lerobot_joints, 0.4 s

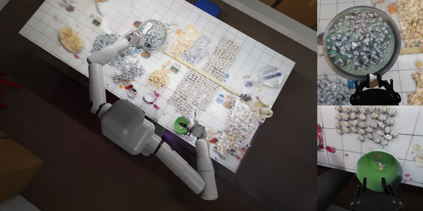R joints 51 101 -72 -133 138 54 -38, 208 -296 155, 0 23 -97, 9 -97 -23, 41. L joints -85 42 99 -59 -112 47 21, 636 334 143, 48 0 -87, -3 -100 -2, 21. Camera 110 -128 1303, 11 7 -99, 54 -84 0
{"right_j1.pos": 51.2, "right_j2.pos": 100.9, "right_j3.pos": -72.2, "right_j4.pos": -133.1, "right_j5.pos": 137.8, "right_j6.pos": 54.5, "right_j7.pos": -37.6, "right_grip.pos": 59, "left_j1.pos": -85.3, "left_j2.pos": 42.4, "left_j3.pos": 99.2, "left_j4.pos": -58.6, "left_j5.pos": -111.8, "left_j6.pos": 46.7, "left_j7.pos": 21.2, "left_grip.pos": 30}

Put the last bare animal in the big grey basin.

{"right_j1.pos": 51.2, "right_j2.pos": 100.9, "right_j3.pos": -72.2, "right_j4.pos": -133.1, "right_j5.pos": 137.8, "right_j6.pos": 54.5, "right_j7.pos": -37.6, "right_grip.pos": 60, "left_j1.pos": -84.2, "left_j2.pos": 36.5, "left_j3.pos": 99.8, "left_j4.pos": -44.9, "left_j5.pos": -108.6, "left_j6.pos": 45.4, "left_j7.pos": 14.8, "left_grip.pos": 0}
